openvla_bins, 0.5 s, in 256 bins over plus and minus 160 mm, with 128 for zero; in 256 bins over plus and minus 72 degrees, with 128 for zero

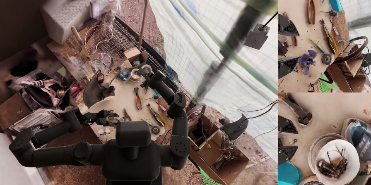R 35 -77 1468, -34 17 93, 54 -77 34, 27. L -154 199 1183, 75 17 63, 12 91 -39, 47. Camera 1354, 1 -40 -91

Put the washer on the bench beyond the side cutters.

122 132 146 128 128 128 56 128 128 128 128 128 128 108
